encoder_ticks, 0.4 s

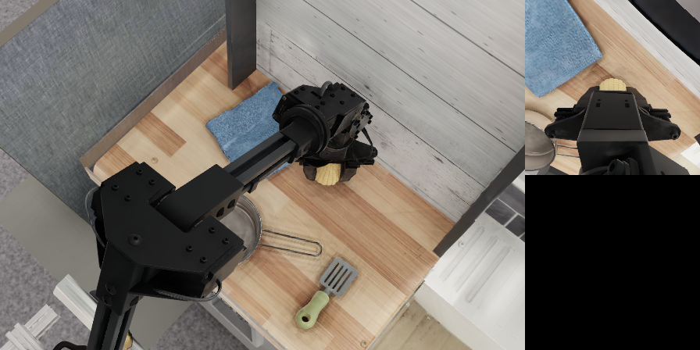R joints 3 28 2 3 57 -39, 375 15 32, -1 -1 -100, 64 -76 0, 33. Camera 96 -132 761, 28 25 -93, 67 -74 0
2078,2363,2076,2080,2697,1602,33

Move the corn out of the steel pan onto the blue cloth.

2076,2382,2088,2088,2667,1591,29
